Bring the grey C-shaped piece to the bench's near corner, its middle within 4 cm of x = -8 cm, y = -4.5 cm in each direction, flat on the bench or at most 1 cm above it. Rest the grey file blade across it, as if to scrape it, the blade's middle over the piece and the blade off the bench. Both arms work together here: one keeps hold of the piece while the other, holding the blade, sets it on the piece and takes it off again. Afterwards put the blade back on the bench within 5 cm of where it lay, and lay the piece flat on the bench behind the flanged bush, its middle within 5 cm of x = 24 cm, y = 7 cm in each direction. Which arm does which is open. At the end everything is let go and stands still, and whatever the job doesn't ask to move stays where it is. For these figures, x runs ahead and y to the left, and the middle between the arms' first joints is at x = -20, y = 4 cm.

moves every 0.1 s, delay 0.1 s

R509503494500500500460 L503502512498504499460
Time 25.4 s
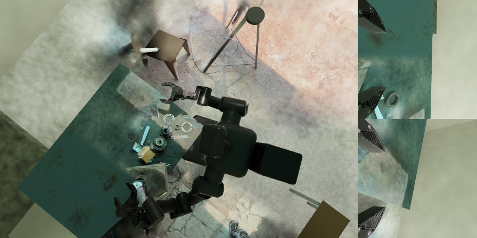C586 R458829325406529516517501598103e602818291 L407795165437558552562497578104e508803140

R518506488500500499460 L506504524497508497460
R531512479499500497460e538482503 L511507542494514495460
R540514473498499497460e548474506 L513508553492517495460
R547519467498498495460 L516509560491520495471
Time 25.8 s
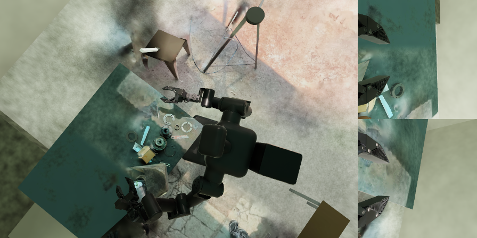C586 R467831320406530517518502598064e611813290 L411798177448564557572497569063e505800139

R550522465498499493464 L516509561491521494481
R550521464498499491476e545461504 L516509561491521494491e472475500
R549520464498499490488e541459512 L516509560492521495500e470473505
R549519461498498488500 L515508558491521496500
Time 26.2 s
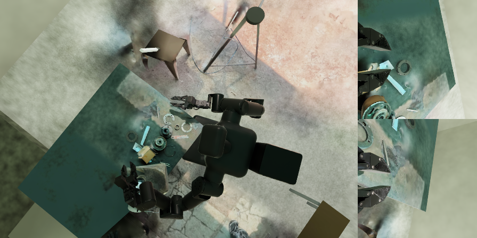C586 R485838308409539515518502598026e629800290 L418803202473574561589496545040e496793139

R549519461497499487500 L516509558491521496500
R548519462497499484500e523466505 L518509560492522496500
R548519462497499481500e517472508 L519510561493523496500
R542515462497498482500 L521512560494523497500
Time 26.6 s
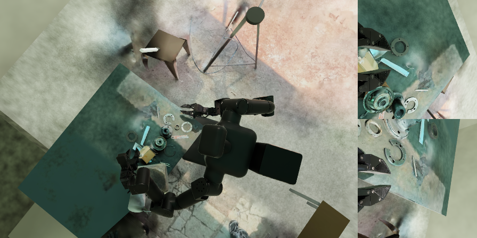C586 R505846294419557514517501599023e639787292 L425809225496583556598493517040e484785147

R538513466497499483500 L522513560494523497500e475481536
R528508475498499487500 L525515559495524497500e477481538
R518504482498500491500 L523514556495524499500
R508501491499500496500 L527518555496525499500
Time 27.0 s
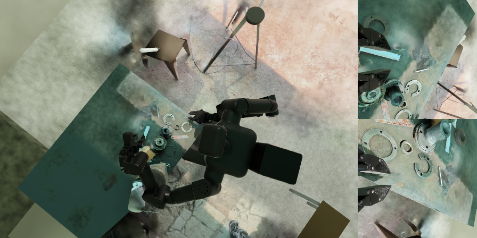C586 R519852283434574511516500599023e642782291 L435816248518586547598488484040e475780161

R501499497e498502509 L531521554496526499500
Re498502512 L534525549498526500500
R499499502 L537527547500527501500e498495539
R499500501 L541531540503528501500e501500530
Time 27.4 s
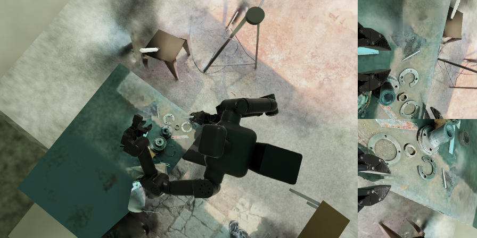C586 R521852281435575510516500599023e642783293 L447825269534588534585486450040e472779178

L541532533504528503500
L542535525506525503500
L544537520507524503500
Re499502507 L534529512505518502500
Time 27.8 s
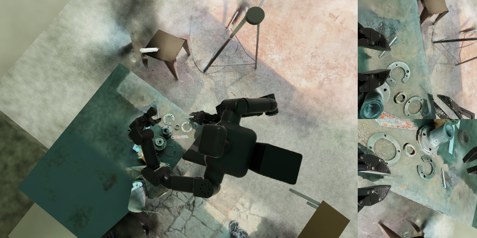C586 R520852281435575510516500599023e641783293 L463838282541587526560495420040e474781187

Re498502508 L525521509504512501500e503504506
L512510505502506500500e500499502
L503504500
hold
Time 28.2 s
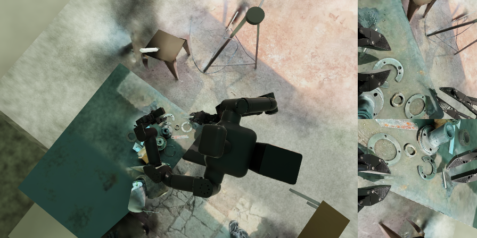C586 R520852281435576510516500599023e641783295 L472845285544587524548500412040e476784190

hold
hold
R501508497 L504509501
R502517494 L508519501
R503519494 L512528501
